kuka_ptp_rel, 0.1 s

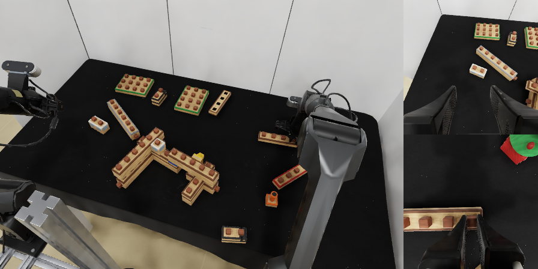R joints 2 131 -93 1 42 -5, 492 -298 37, 25 3 -97, 9 -100 0, 13. L joints 13 45 -31 -5 36 6, 231 353 225, 66 12 -74, 18 -98 0, 48. Camera -133 -193 736, 60 20 -77, 32 -95 0

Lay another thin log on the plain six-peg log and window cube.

R: PTP_REL {A1 1.91, A2 -0.76, A3 -1.49, A4 -0.52, A5 2.39, A6 2.42}
R: GRIP(0.0)
L: GRIP(47.9)
